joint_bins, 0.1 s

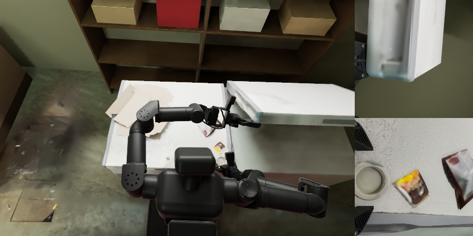R joints 89 -83 -32 -154 -71 8 -49, 255 -221 78, 61 16 -77, 26 -97 1, 86. L joints -92 7 -91 -91 129 13 -4, 358 -347 405, -7 -99 -12, -74 -3 67, 0. Camera -159 48 1347, 49 3 -87, 7 -100 1

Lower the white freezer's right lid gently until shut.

129 148 113 119 124 146 138 205 128 128 128 128 128 128 128 0
